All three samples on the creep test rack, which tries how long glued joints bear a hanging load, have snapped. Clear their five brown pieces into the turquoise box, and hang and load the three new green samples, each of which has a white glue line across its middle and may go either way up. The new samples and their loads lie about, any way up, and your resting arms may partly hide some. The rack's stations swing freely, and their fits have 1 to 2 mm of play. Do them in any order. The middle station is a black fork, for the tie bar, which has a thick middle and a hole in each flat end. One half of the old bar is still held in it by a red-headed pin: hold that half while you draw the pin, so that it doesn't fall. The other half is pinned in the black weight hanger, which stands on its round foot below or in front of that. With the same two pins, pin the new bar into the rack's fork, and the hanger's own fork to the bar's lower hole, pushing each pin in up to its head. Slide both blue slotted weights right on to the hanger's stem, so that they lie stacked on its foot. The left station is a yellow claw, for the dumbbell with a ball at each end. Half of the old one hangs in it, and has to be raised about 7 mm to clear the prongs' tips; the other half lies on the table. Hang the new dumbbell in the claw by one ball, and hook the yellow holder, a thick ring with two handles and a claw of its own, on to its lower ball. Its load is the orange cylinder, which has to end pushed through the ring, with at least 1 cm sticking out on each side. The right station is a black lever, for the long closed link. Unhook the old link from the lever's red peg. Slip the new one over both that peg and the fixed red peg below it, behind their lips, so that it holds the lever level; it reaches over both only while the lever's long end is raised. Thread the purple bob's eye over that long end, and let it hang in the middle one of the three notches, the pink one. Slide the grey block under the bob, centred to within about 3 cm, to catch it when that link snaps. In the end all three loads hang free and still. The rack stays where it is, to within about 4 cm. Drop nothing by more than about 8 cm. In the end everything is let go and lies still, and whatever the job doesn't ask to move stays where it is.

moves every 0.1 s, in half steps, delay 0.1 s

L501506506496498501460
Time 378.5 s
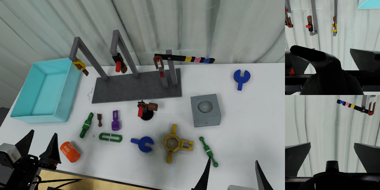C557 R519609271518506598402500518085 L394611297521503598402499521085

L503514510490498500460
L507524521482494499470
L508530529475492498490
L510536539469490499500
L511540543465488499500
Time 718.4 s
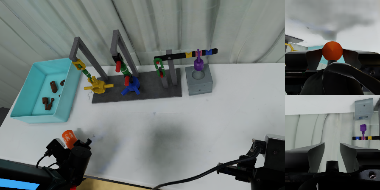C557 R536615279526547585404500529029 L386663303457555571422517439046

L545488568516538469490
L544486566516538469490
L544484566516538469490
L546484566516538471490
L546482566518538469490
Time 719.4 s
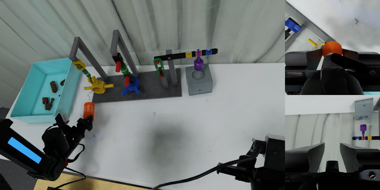C557 R536615279526547585404500529029 L399662330520546586421560486046

L528484536512522484490
L526484537512522484490
L523484521508516489490
L519488515507512491490
L515490518507510493490
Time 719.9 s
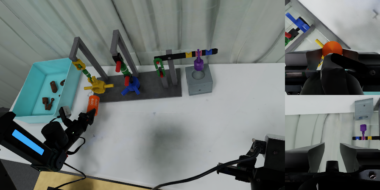C557 R536615279526547585404500529029 L402661336533540585426567497046

L513492520507510493490
L515490518507510493490
L514490514505510493490
L512490514505508495490
L512494514503506495490
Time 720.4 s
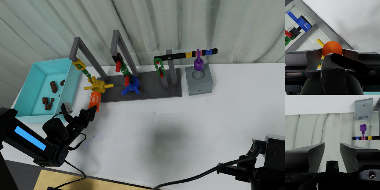C557 R536615279526547585404500529029 L403661340537537585428570501046

L512496510503504495490
L511494504504504497490
L510492500504506497490
L510488500504506497490
L510490500504506497490
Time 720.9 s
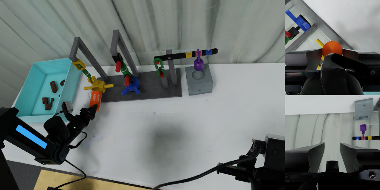C557 R536615279526547585404500529029 L403662342538538585429570500046

L509488503506506497490
L507488503506504497490
L504492501
hold
hold
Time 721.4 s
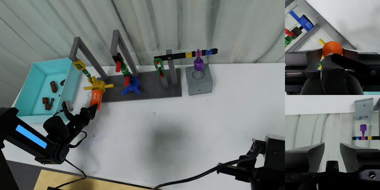C557 R536615279526547585404500529029 L404661342540535585429571504046

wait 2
L500502502
L501504504
L501504506502498502490
L501504508
L500500514
L499500518
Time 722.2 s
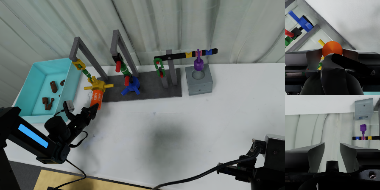C557 R536615279526547585404500529029 L405661343540535585430571504046

L499502520
L499504520
L499504522
L499506522
L500506524
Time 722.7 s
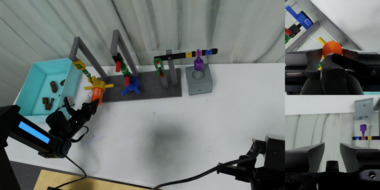C557 R536615279526547585404500529029 L405661348540534585430571505046

L500504526
L500504528
L500504526
L499504518
L498506514
